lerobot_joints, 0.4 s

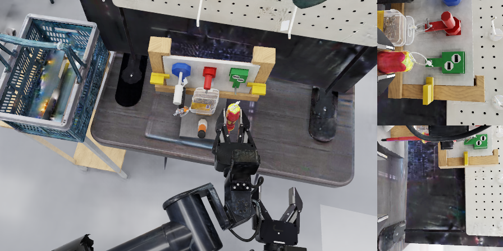R joints -13 -39 81 -86 -25 -38 -62, 371 -129 131, 99 10 -6, 10 -100 -1, 71. L joints -13 7 -56 -87 19 1 64, 493 2 210, 97 19 -12, 19 -98 -1, 30. Camera 231 46 857, 32 7 -94, 21 -98 0
{"right_j1.pos": -12.8, "right_j2.pos": -39.4, "right_j3.pos": 81.3, "right_j4.pos": -86.5, "right_j5.pos": -25.2, "right_j6.pos": -38.4, "right_j7.pos": -61.5, "right_grip.pos": 66, "left_j1.pos": -13.5, "left_j2.pos": 7.5, "left_j3.pos": -55.8, "left_j4.pos": -86.6, "left_j5.pos": 19.4, "left_j6.pos": 0.9, "left_j7.pos": 64.3, "left_grip.pos": 28}

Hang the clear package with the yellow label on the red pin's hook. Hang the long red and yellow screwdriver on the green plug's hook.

{"right_j1.pos": -11.6, "right_j2.pos": -40.8, "right_j3.pos": 81.5, "right_j4.pos": -85.5, "right_j5.pos": -24.7, "right_j6.pos": -40.7, "right_j7.pos": -61.3, "right_grip.pos": 67, "left_j1.pos": -15.7, "left_j2.pos": 8.8, "left_j3.pos": -58.2, "left_j4.pos": -86.2, "left_j5.pos": 20.9, "left_j6.pos": 0.2, "left_j7.pos": 65.5, "left_grip.pos": 16}
